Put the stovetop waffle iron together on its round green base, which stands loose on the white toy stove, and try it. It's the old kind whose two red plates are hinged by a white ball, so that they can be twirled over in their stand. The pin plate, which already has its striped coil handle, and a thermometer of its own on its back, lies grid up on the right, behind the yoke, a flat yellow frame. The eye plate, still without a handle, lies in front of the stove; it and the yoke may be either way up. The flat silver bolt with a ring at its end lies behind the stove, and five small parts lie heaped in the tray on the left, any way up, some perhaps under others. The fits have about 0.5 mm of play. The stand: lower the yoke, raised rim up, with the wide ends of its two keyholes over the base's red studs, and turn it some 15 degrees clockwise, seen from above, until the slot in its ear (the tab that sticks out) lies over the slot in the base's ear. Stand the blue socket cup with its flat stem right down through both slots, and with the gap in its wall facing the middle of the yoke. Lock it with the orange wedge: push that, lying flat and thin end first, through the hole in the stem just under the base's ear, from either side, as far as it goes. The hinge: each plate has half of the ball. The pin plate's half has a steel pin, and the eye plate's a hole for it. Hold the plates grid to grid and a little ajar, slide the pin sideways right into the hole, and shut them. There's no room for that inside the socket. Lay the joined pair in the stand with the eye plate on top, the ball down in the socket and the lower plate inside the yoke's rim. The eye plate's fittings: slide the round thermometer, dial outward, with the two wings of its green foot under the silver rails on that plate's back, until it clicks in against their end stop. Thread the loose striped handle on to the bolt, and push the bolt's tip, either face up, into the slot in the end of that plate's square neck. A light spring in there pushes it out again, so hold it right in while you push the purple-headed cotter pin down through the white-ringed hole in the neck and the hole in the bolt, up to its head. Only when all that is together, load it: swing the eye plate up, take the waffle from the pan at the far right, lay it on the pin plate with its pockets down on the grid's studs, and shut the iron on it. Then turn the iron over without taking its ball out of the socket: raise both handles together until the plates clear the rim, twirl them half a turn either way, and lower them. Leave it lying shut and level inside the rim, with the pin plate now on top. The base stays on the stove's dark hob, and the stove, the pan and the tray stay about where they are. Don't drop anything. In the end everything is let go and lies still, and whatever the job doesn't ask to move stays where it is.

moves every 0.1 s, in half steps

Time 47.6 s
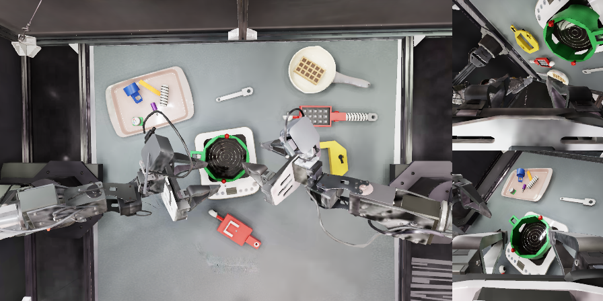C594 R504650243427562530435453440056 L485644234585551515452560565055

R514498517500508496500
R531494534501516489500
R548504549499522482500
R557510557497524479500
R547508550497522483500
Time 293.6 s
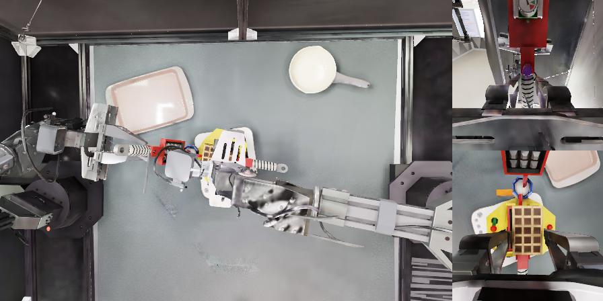C594 R486661242472594517483512402043 L454630245596478483517500599019

R504516495
R503516495
R501512494
R503508495
R500502496
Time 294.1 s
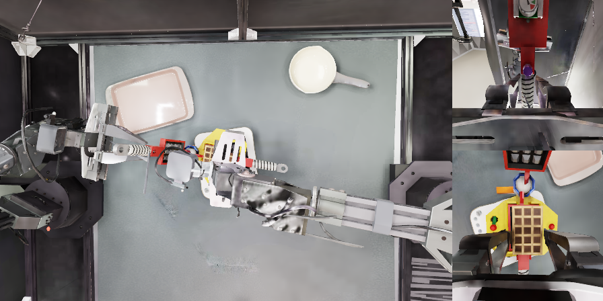C594 R487663241473595516484512402043 L454630245596478483517500599019

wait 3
R503508499501498498500
R504512500502500496500
R504518500
R505520498
R503512497
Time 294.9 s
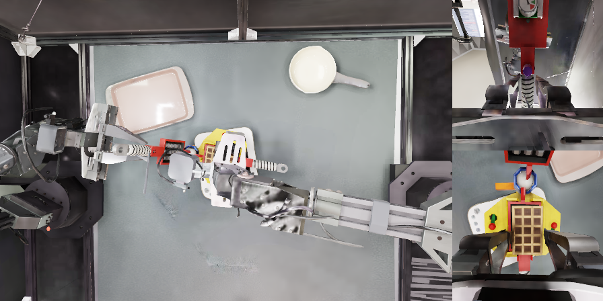C594 R488666241474595517484513402043 L454630245596478483517500599019

R501508498
R503508499
R500508500
R498506499
R497506497
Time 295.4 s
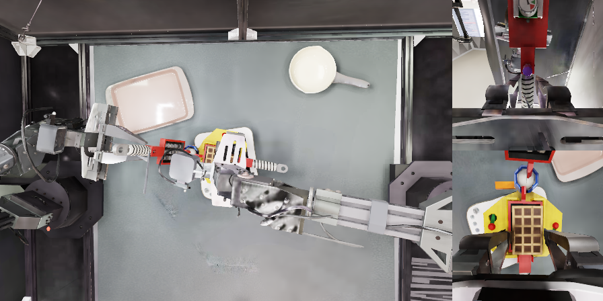C594 R488667241474595517484513402043 L454630245596478483517500599019

R495502496
R495504496
R495504496
R492504494
R490502493
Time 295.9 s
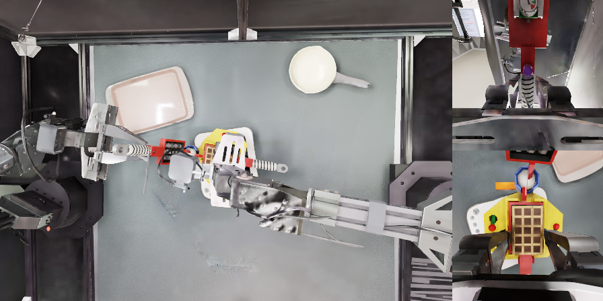C594 R487667241475595518484514402043 L454630245596478483517500599019

R492502494
R494502495
R497500497
R496496498
R496496498500500500514
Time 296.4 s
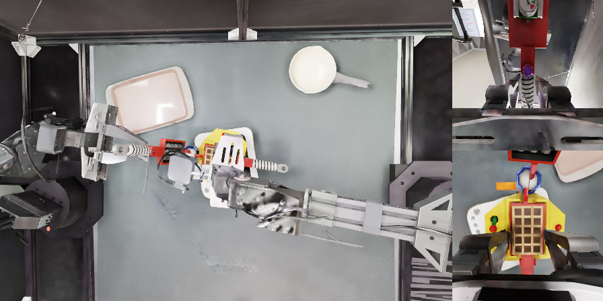C594 R487668240475595518485514402045 L454630245596478483517500599019

R496496498500500500512
R496496498500500500508
R496494500
R497496501
hold
